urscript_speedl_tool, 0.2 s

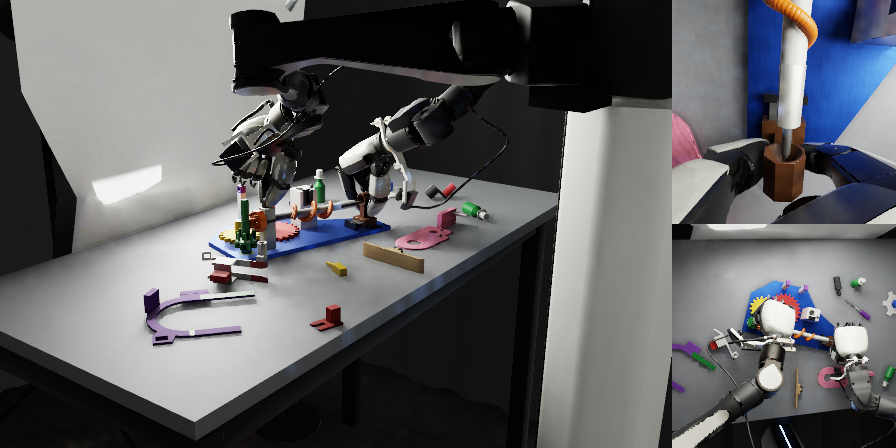R 60 450 1483, -5 100 -2, -65 -2 76, 13, tips -13 -91 78, -13 -52 82, -23 -74 14, -41 -74 7, -58 -73 -5. L -121 393 1349, 10 99 1, -59 5 80, 9, tips 14 -88 75, 14 -53 75, 18 -72 14, 35 -73 4, 53 -71 -3. Camera 492, 0 31 95, 100 0 0

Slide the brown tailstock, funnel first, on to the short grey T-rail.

speedl(in_tool([0.000, 0.000, 0.000, 0.00, 0.00, 0.00]), a=5) # right
rq_move(255) # right
set_thumb([0.000, 0.000, 0.000]) # right
set_index([0.000, 0.000, 0.000]) # right
set_middle([0.000, 0.000, 0.000]) # right
set_ring([0.000, 0.000, 0.000]) # right
set_little([0.000, 0.000, 0.000]) # right
speedl(in_tool([0.000, 0.000, 0.000, 0.00, 0.00, 0.00]), a=5) # left
rq_move(255) # left
set_thumb([0.000, 0.000, 0.000]) # left
set_index([0.000, 0.000, 0.000]) # left
set_middle([0.000, 0.000, 0.000]) # left
set_ring([0.000, 0.000, 0.000]) # left
set_little([0.000, 0.000, 0.000]) # left
